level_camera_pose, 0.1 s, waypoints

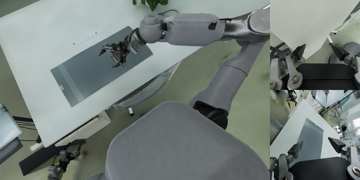R -153 624 361, -73 68 -9, -65 -65 39, 88. L -442 1071 -68, 14 62 78, 99 -9 -10, 87. Camera 915, 0 95 31, 100 0 0
R462656340427568491435435539088 L390768233514562578599491490087

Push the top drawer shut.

L385767240513560579599491490088
